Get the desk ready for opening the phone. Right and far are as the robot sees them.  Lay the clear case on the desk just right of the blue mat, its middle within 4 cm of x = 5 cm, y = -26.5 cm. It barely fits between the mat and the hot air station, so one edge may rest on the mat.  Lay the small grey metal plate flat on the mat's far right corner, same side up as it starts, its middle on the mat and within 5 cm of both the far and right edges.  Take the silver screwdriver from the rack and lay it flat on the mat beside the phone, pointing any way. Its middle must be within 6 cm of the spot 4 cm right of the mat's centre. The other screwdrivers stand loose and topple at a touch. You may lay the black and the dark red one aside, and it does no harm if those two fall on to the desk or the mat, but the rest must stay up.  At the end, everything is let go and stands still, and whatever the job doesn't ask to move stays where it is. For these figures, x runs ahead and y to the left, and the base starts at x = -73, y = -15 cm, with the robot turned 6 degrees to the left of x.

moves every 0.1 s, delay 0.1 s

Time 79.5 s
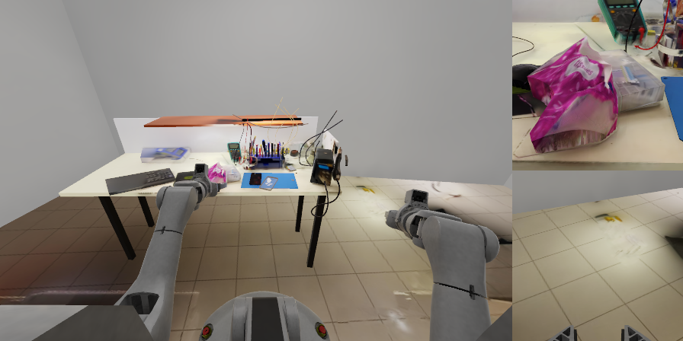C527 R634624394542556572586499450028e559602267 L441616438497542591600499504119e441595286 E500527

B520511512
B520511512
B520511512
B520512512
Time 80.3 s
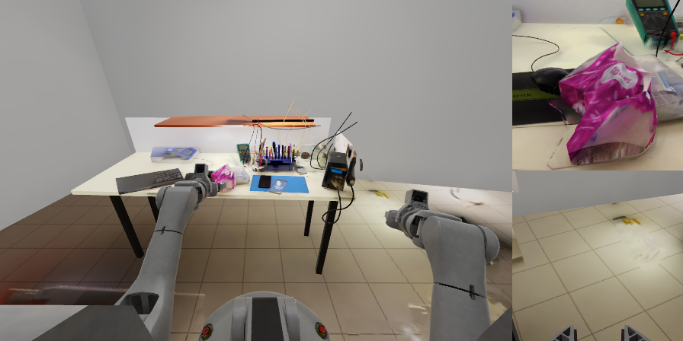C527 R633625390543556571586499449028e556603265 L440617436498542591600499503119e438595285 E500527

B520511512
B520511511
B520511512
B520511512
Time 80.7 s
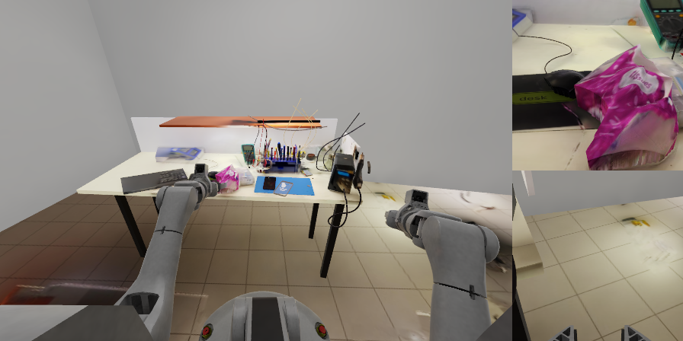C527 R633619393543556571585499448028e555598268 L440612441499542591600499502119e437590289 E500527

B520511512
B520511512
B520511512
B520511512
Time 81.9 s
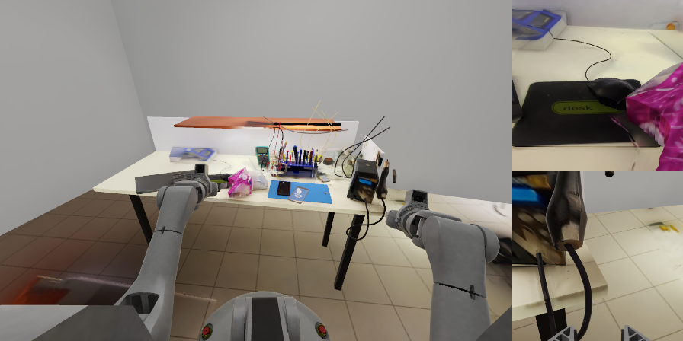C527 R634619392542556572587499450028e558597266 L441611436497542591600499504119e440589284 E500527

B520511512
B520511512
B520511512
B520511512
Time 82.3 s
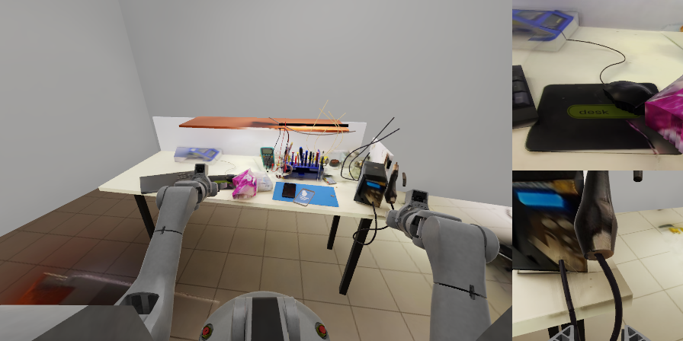C527 R632626391542556571586499449028e556604265 L439618436497542591600499503119e438597284 E500527

B520511512
B520511511
B520511511
B520510512
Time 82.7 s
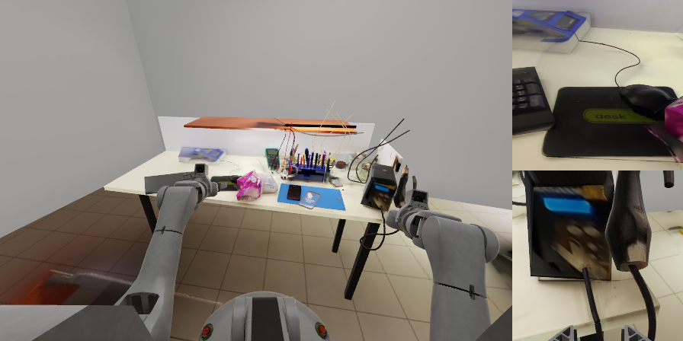C527 R633621395543556571586499449028e556599269 L440613441498542591600499503119e438591289 E500527

B521510512
B521510512
B521511512
B520511512
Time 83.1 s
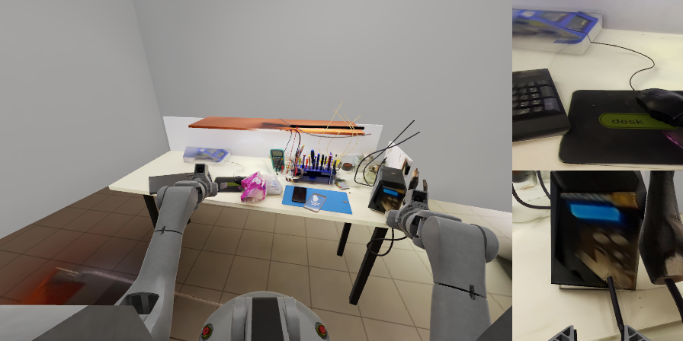C527 R631623391543556571586499449028e555601265 L438615437497542591600499503119e437593285 E500527

B520511512
B520511512
B520511511
B520511512
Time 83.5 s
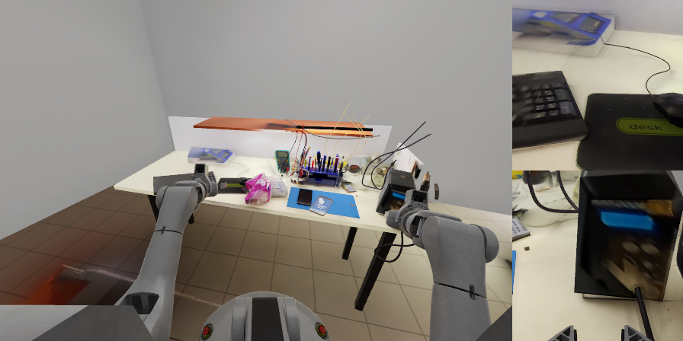C527 R631621393542556572586499449028e555599267 L438613438497542591600499503119e437592286 E500527

B520511512
B520510512
B520510512
B520510512
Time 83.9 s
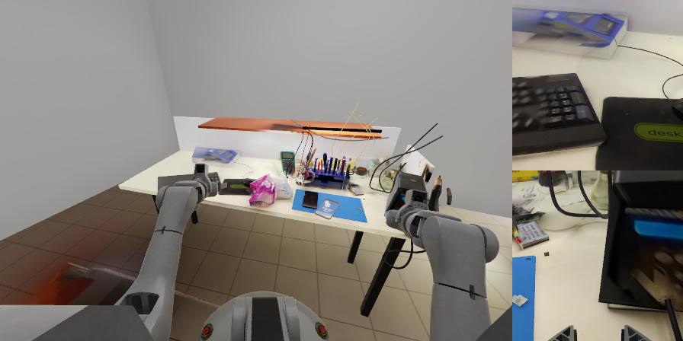C528 R633625391542556572586499450028e557603265 L440618435497542591600499504119e439596284 E500527

B520510512
B521511512
B521511512
B521511512
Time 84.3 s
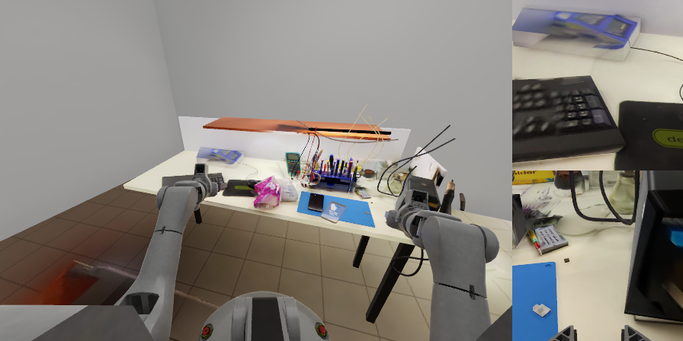C527 R633623387543556571586499449028e556601262 L441615434498542591600499502119e438594282 E500527

B521511511
B520511511
B520510512
B520510512
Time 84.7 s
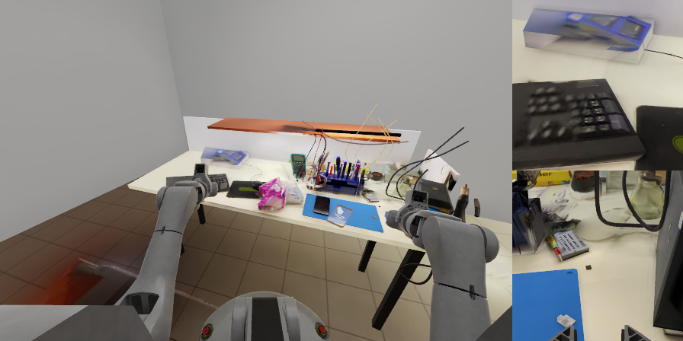C528 R635622385543556571586499449028e558601259 L443615431498542591600499503119e441593279 E500527

B520510512
B520510512
B520511512
B516508508
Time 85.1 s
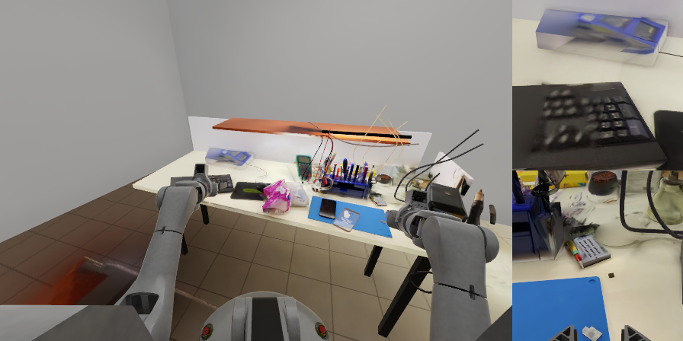C527 R634623392543556571586499449028e557601266 L441615438498542591600499503119e439593286 E500527

B512506505
B507503502
hold
hold
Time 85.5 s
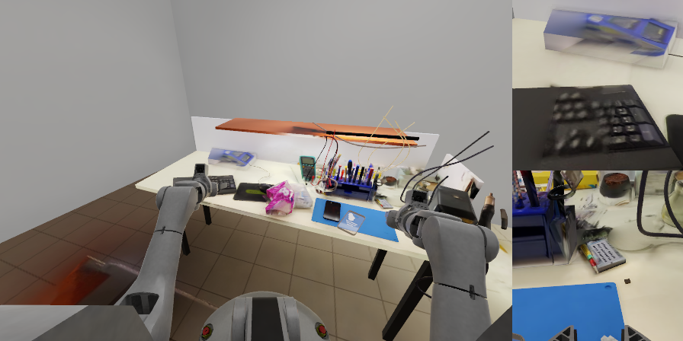C527 R631621389543556571586499449028e552599265 L438614436498542591600499502119e436592284 E500527

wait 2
R501504502499505501500
R502507505498509502500
R500512511496516505500
R501516514495521506500
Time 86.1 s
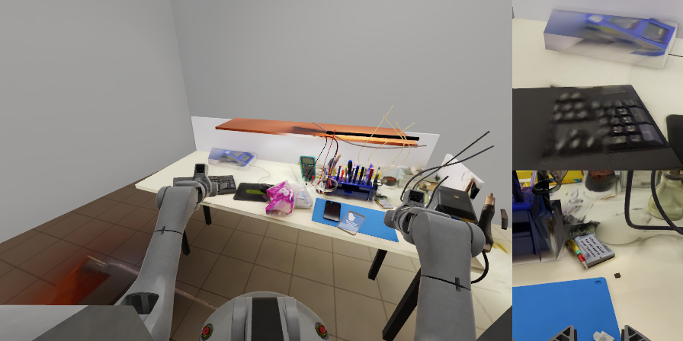C527 R634625389552559562578498437028e546595272 L438614436498542591600499502119e436592284 E500527

R495516520496523508500
R498515520497524508500
R496514522497523507500e483460553
R495512523497522507500e496460550
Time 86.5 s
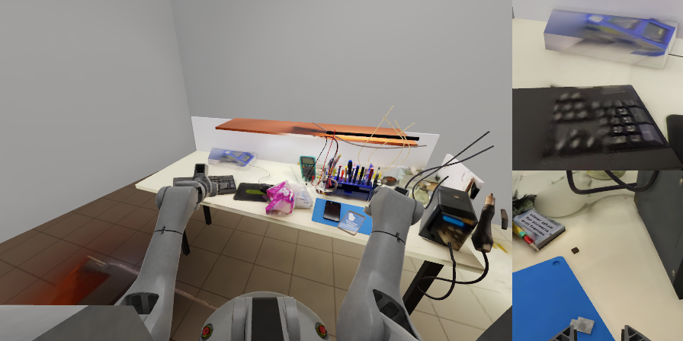C527 R633633393563568537553498415028e534582291 L438614436498542591600499502119e436592284 E500527

R498509518498518505500
R497504518499513504500
R496500513500507503500
R497496510
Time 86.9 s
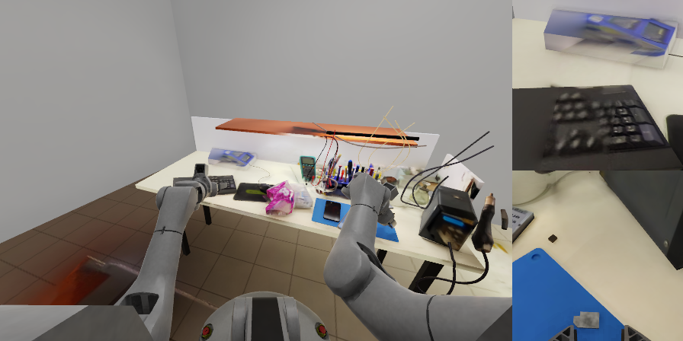C527 R633637397566572522535497406028e534572304 L438614436498542591600499502119e436592284 E500527

R499497505
R499500503
R499500502
R499500502
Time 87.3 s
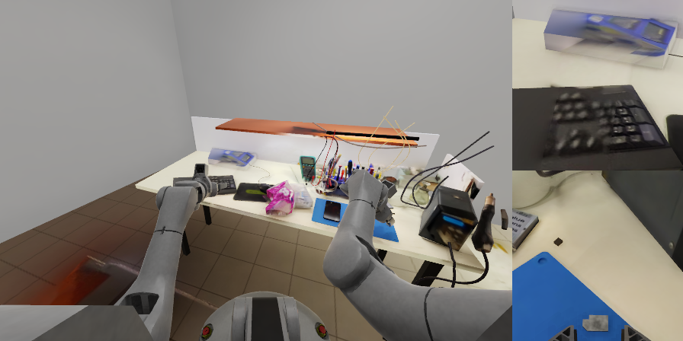C527 R633636397565573522535497406028e534570305 L438613436498542591600499502119e436592284 E500527

hold
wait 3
R502501501
R505502502
R506502503
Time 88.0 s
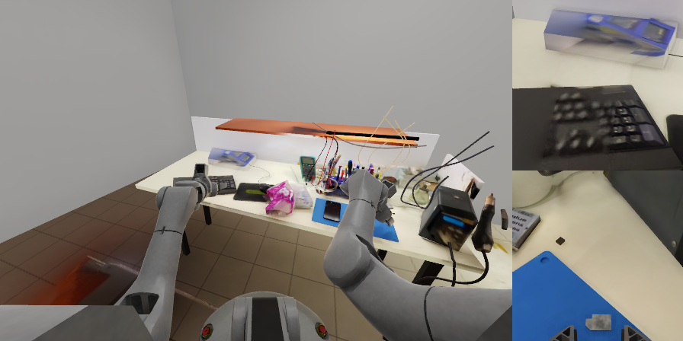C527 R633637398565573522534497406028e535570306 L438614436498542591600499502119e436592284 E500527

R506501504
R506501504
R507501504
R506501504
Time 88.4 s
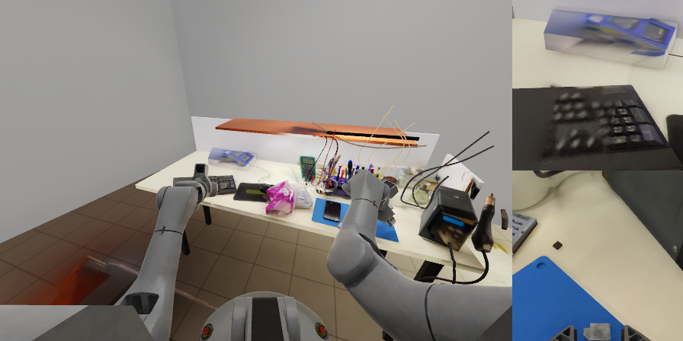C527 R636638399565573521534497406028e537570307 L438614436498542591600499502119e436592284 E500527

R506501504
R506502504
R504501503
R504501503
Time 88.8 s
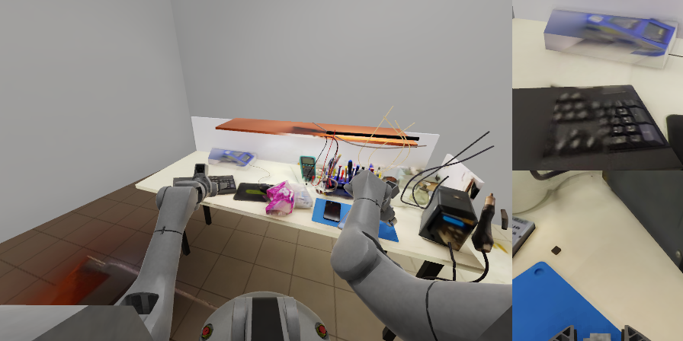C527 R638639399565573521534497406028e539569308 L438614436498542591600499502119e436592284 E500527

R505501504
R506501504
R506501504
R506502504
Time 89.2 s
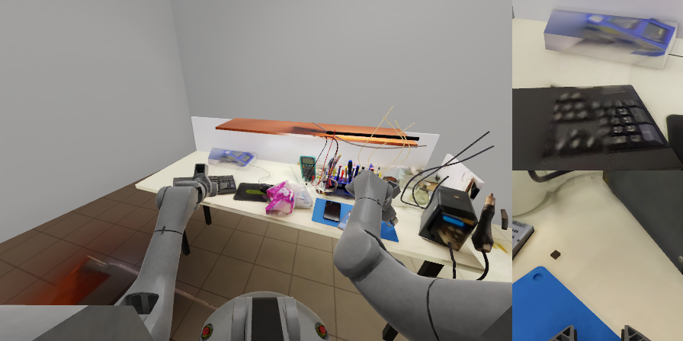C527 R639639400565573521534497406028e540569309 L438614436498542591600499502119e436592284 E500527

R506502504
R504502504
R503503503
R501504502
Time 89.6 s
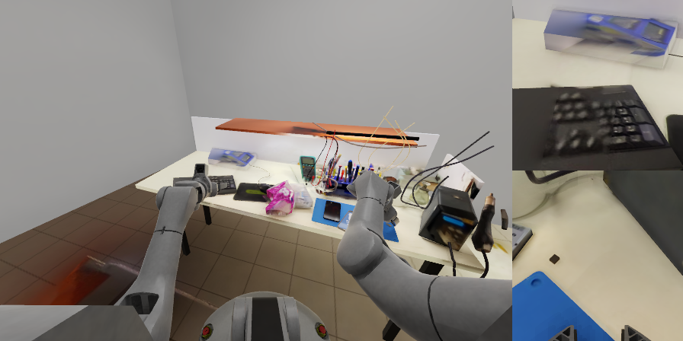C527 R641640401565573522534497406028e542569310 L438614436498542591600499502119e436592284 E500527

R500503501
R499503500
R499503500
R498504500
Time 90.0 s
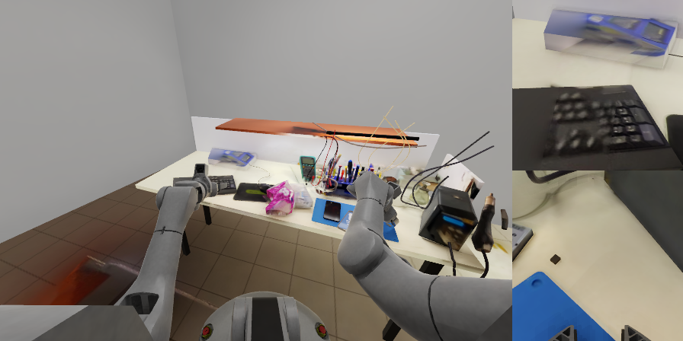C527 R641640402565573522534498406028e542569310 L438614436498542591600499502119e436592284 E500527

R498505499
R498506499e502506496
R498506499
R501504497
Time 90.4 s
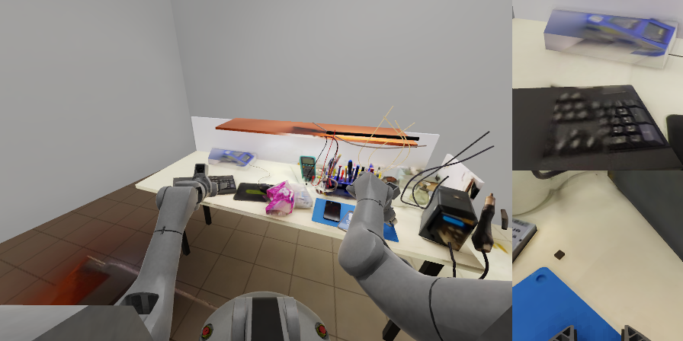C527 R640642402565573522534498406028e542570309 L438614436498542591600499502119e436592284 E500527

R500504498
R499504498
R499504498
R500500500
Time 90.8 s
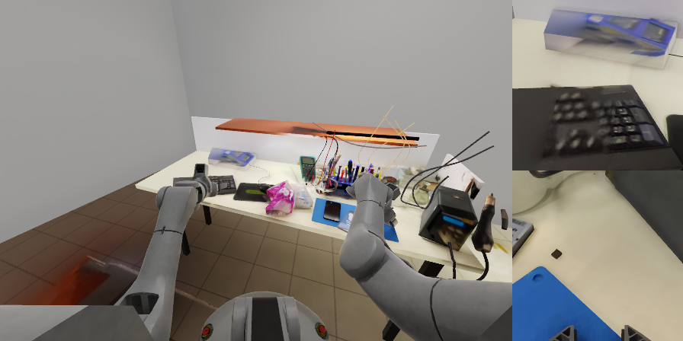C527 R641642402565573522534498406028e542570309 L438614436498542591600499502119e436592284 E500527

hold
R499500500
hold
R498501499
R497502499
R497502499500500500482
R498502499500500500482
R499502499500500500491
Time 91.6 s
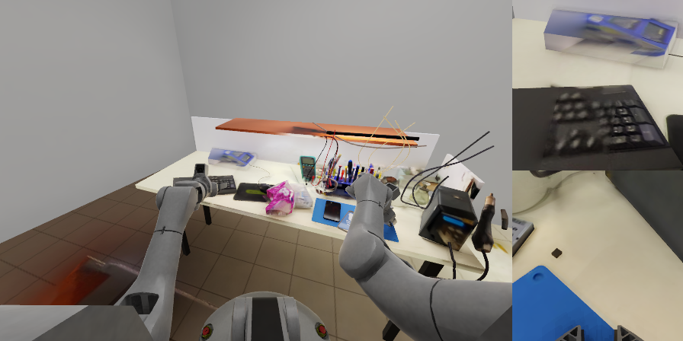C527 R640642402565573522534498406014e542570309 L438614436498542591600499502119e436592284 E500527

R499502499
R499502499
R499502499
R497498498500500500506
R495494498
R495489499
